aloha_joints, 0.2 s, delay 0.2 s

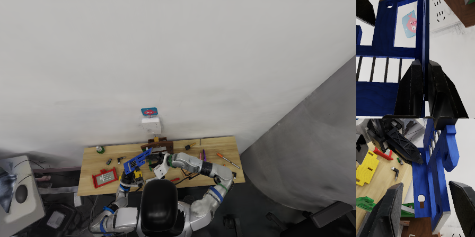R joints -74 -52 61 -25 16 5 28, 236 79 291, 8 90 -42, 58 30 75, 45. L joints 4 48 -34 -7 74 37 57, 240 162 241, 80 -34 49, 59 34 -73, 4. Camera 30 -40 1205, 43 -2 -90, -1 -100 2
[0.068, 0.837, -0.588, -0.117, 1.297, 0.649, 0.990, 0.05, -1.290, -0.909, 1.058, -0.428, 0.283, 0.085, 0.492, 0.55]

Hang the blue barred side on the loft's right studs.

[0.037, 0.859, -0.591, -0.060, 1.366, 0.670, 0.997, 0.00, -1.306, -0.914, 1.042, -0.414, 0.305, 0.097, 0.503, 0.54]
